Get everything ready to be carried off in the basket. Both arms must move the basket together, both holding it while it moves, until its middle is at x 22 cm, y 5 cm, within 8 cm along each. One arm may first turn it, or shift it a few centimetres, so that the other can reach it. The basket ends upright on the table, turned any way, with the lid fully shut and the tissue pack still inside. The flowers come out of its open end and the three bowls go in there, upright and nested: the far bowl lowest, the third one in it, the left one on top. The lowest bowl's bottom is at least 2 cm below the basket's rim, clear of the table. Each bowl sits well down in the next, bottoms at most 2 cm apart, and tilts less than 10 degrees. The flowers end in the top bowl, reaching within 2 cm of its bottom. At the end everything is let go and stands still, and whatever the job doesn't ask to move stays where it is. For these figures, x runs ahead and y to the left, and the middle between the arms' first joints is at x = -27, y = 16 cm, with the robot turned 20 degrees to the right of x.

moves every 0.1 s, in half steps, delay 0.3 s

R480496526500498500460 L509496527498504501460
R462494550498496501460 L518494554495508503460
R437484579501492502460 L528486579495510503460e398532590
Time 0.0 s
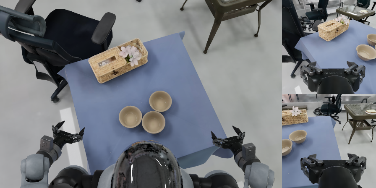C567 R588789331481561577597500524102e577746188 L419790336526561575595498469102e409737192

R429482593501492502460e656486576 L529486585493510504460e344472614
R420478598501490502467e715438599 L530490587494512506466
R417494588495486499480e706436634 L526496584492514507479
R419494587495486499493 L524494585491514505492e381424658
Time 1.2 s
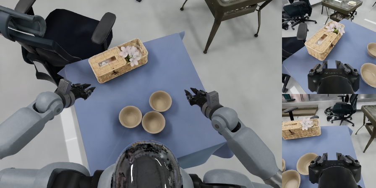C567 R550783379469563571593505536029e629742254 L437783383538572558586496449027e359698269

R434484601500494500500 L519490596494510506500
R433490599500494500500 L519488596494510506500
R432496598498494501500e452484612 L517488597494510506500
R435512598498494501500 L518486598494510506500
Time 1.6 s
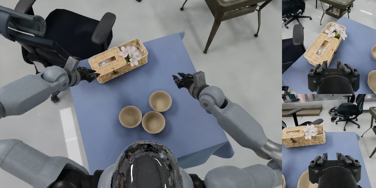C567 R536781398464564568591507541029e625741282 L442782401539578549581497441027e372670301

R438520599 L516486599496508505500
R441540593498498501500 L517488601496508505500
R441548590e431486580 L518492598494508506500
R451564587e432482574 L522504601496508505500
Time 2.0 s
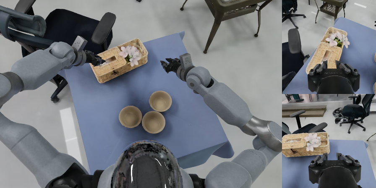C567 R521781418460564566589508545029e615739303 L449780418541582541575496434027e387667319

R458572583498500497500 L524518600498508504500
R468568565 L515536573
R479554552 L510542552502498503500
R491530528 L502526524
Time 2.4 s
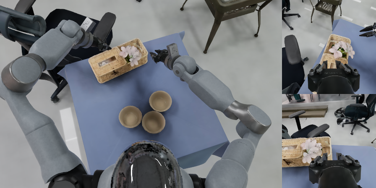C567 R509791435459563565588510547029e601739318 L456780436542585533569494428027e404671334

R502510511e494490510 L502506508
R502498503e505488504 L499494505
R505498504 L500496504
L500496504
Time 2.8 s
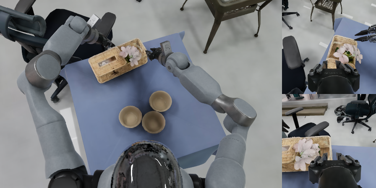C567 R504800443459565565588509546029e591739324 L458787444540586532569495428027e413680341

L499496503
L499496503
L501496502
hold
L501496502
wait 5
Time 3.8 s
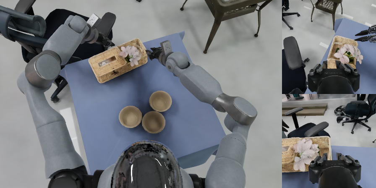C567 R505800443460564565588509546029e591738325 L458787444540585533569495428027e413680341

R492512510
R487522517
R482524517
R488514512
R492510510e490484515
R492510510e490480515
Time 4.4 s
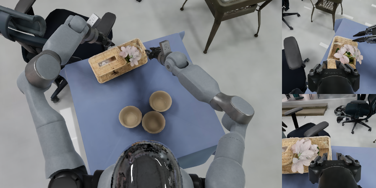C567 R503803445459564565588509546029e588738326 L458786444540585533569495428027e413680341

R493510509
R492510507
R491510508
R491508508
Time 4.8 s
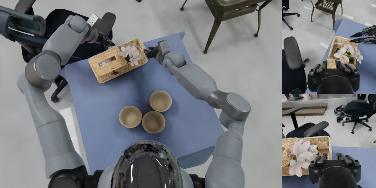C567 R502805448460564565588509546029e585736328 L458786444540585533569495428027e413680341

R492508507
R494506506e494486510
R497502502502498499471e500486507
R498500501502498499471
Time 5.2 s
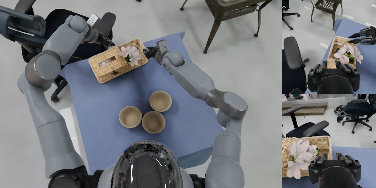C567 R501807449460564565588509546029e583736329 L458786444540585533569495428027e413680341

R499500498500498500482
R500500500500500500493
R500502500500500500493
R500502500500500500493
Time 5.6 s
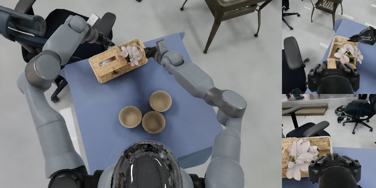C567 R500807450459564565588509547008e582735330 L458786444540585533569495428027e413680341

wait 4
R497500499500496500493
R495500499500490500493
R489502497500482500493 L509518507
R484502496500478500493 L519534512
R487500498499488498493 L515530505
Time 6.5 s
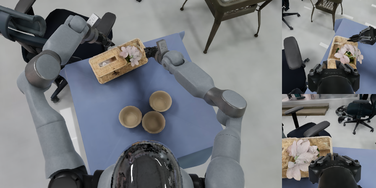C567 R500807450457564564587509549008e582734331 L458786444540585533569495428027e413680341

R486500496499488498493 L510524508
R483502494500484500493 L510522513
R484502496498486501493 L516528507
R487500498498492501493 L510520506e524512509
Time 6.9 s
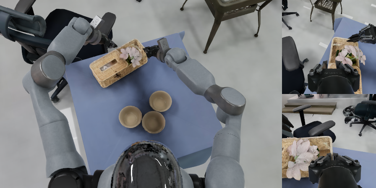C567 R498807449451564559581509558008e581732332 L461791446540585533569495428027e416684342

R488500500500494500493 L506514506e523510507
R487500498500492500493 L500516504
R488502500500492500493 L502516503
R489502502 L504514502
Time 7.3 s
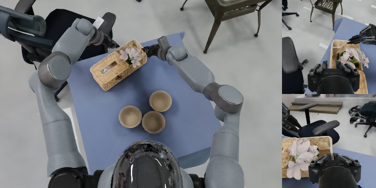C567 R497807450446564555576509564008e579730334 L463795447541585533569495428027e420687344

R489500502500496500493 L506512503
R491500501499494498493 L506512503
R491502501 L506514503
R493502500 L504508502
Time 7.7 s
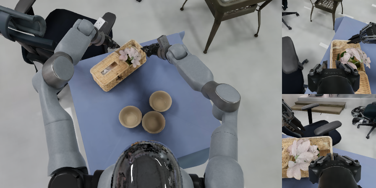C567 R495807450444564553574509567008e576729335 L464797448540585533569495428027e422689345

R494500497 L503504501
R494500497
R495502496
R495502496
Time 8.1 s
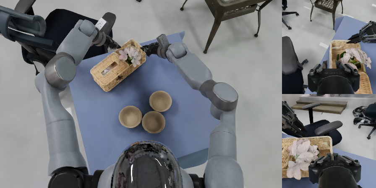C567 R495807451444564552573508568008e574729335 L465799448540585533569495428027e423691345

R495500496
R494500497
R495502496
R495500496
R495500496
R495502496
R495502496
R495500496
R495500496
R495502496
R495502496
R495500496
R495500496
R495500496
R495500496
R495502496
R495502496
R495500496
R495500496
R495502496
R495502496 L510518508
R495500496 L519536517500502500500
R495500496 L513530511
R495500496 L503522517501502502500
R496500498 L504518523
R495500496 L508526518
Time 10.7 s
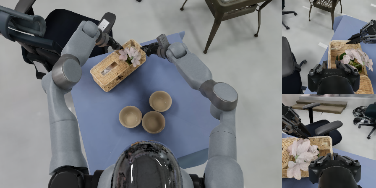C567 R495807451444564552573508568008e574729335 L468804449541585532568494427027e427697346

R496500498 L498512513501500502473
R496500498 L492498510501500502473
R496500498 L491496505501500502484
L493496504501498502492
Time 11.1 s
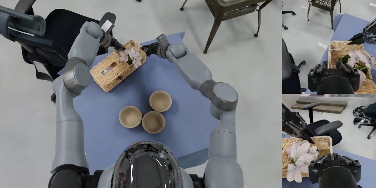C567 R495807451444564552573508568008e574729335 L470808452541586531567494426022e433705347

L495498503500498500492
L495498503502500499492
R497492499 L495488503
R497484499 L495480503
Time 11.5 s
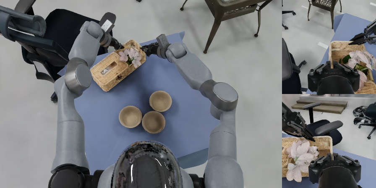C567 R494807451444564552572508569008e574729336 L470808452541586531568494426008e434706347

R498472501 L496468505
R499462503 L497458506
R499472503 L497468506
R499488503 L497484506
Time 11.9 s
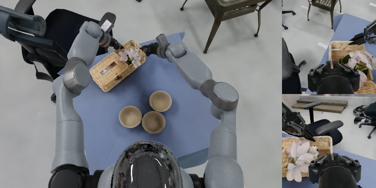C567 R494806450444565551572509569008e575728336 L470807452541586531567494426008e432704347

L496492505
L496492505
L496492505
L496492505
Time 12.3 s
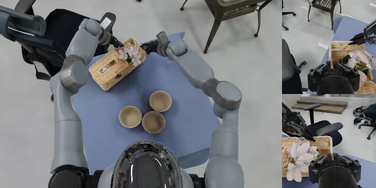C567 R494802451444565552572508569008e577727336 L470803452541585531567494426008e431700347

L496492505
L496492505
L496494505
L498494504
L498496504
L498496504
L498496504
L498496504
L498496504
L498496504
R512500472500504500493 L509498481500506500493
R522500443500510500493 L521498457500510500493
R517504446498508501493 L520502458498508501493
R515508443498508501493 L517506453498510501493
R520506435500510500493 L521504448500514500493
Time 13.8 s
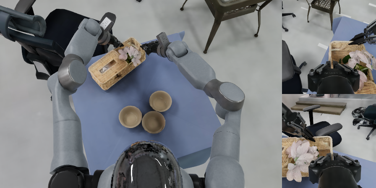C567 R495801448445564554574508567008e581727334 L471802450542585531566495425008e430698347

R522506431497510499493 L525506444498512501493
R521508430497510499492 L524506442498512501493
R522504427499512498492 L525502439498514501493
R521506430499510498492 L524504442498514501493
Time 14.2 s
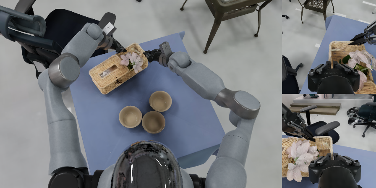C567 R499801437449563558579509561008e594730327 L475802441544585528560495420008e425690346

R521506430500510500492 L525504444498512501493
R520506431500512500492 L523504445500512500493
R517506434499510498492e535500468 L522504446500512500493e478486490
R510506457e523492484 L511504463498508501493e483494494
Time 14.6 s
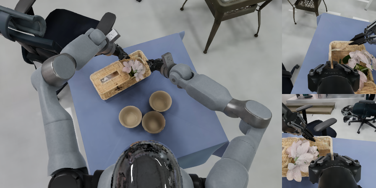C567 R504801425454564562584509553008e604733319 L480802431546585523552495415008e422684344

R510510466499504498492 L512506472497506499493
R511510468 L512508477
R510514466500504500492 L510512473500504500493
R507512473 L508510479500506500493
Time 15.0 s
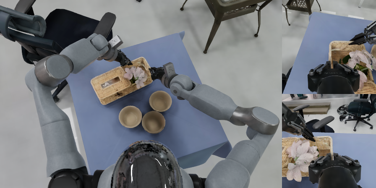C567 R506801415458564565587509548008e609734313 L483803422548586520546495412008e419681343

R504510479499502498492 L505506485
R504512486 L504510491
R503516489 L503514494
R503518489 L501516495
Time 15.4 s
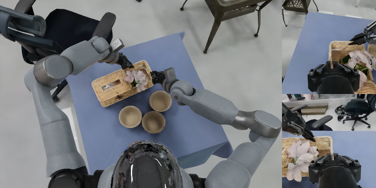C567 R508803410460563566589509545008e612735310 L485804419549585518543494410008e418681343

R501520490 L501516495
R502518492500502500492 L502516496
R502518492 L502516496
R502514492 L501510497
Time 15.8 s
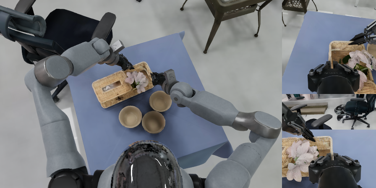C567 R508805409460564566589509545008e612736310 L486806418549585518543494410008e419681343

R501508495 L502504499
R502506496
R501506497
R501506497
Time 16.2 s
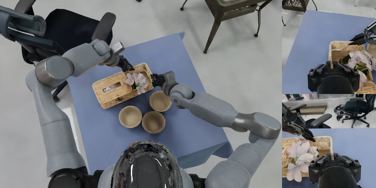C567 R509806408461563567589509544008e612737309 L486808417549585518543494410008e419682343

R501506495
R501506495
R501506495
R500506496
R500506496
R500504496
R500504496
R500504496
R500504496
R500504496
R500504496
R501502497
hold
R501502497497500499517 L498500501500502500515
R501502497497500499517 L498500501500502500515
R501498502500500500514 L498500501500500500512
R501494506 L501504495
R501494506 L503504494
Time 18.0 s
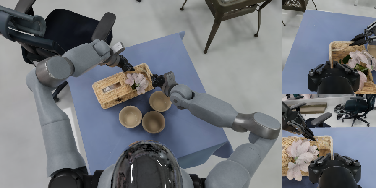C567 R509808407461564566589509544015e612737309 L486808417549585518543495410014e419683343

R501494506 L502504492
R501494506 L502504492
R512472488 L488482488
R522450471 L475460482
R537442444496508505510 L463434480499502503500
R545446423492516510510 L463422473498506504500
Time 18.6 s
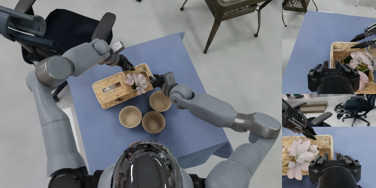C567 R509807407461565566589509544024e613737308 L485807418549585518543495410021e418681343

R548466412487522514507 L476426470498516508540
R547484410484526516500 L484438468498524513540
R550490411481526516500e538504422 L498468462497528515540e512468493
R549488413482526517500e537500420 L505490460497530515530e518482499
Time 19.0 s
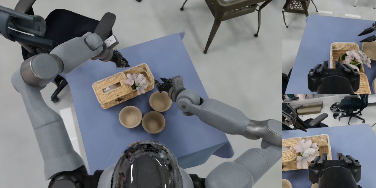C567 R518798395464566566592515535033e621733299 L479792416547586517540497408027e413671338

R548490416484530516500 L512508453497530515518
R550494415483530515500 L510510457498530517508
R536504430482528517500 L509514456497530515500
R531516447483528515500 L507514457497530515500
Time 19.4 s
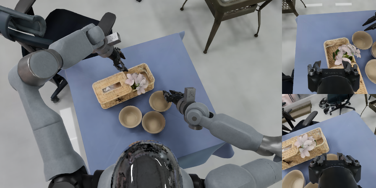C567 R528796378470570565595529513034e630732285 L478785410540591509521500402076e416664337

R519534466483528515500 L506512462496522514500
R512542477481528516500 L507510468497518511500
R507542489485522514500e489530490 L501508481499510505500
R504536500489518509500e489532493 L497506488e488508500
